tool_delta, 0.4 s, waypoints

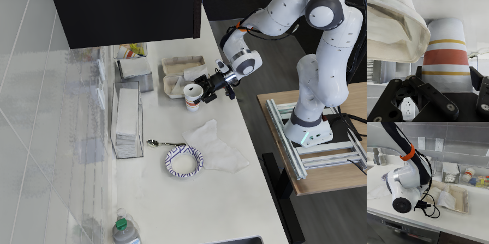R 37 1034 1011, -86 45 -26, 29 0 -96, 78. Camera 1284, 0 77 64, 100 0 0

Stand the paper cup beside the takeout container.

R500499499500501500501
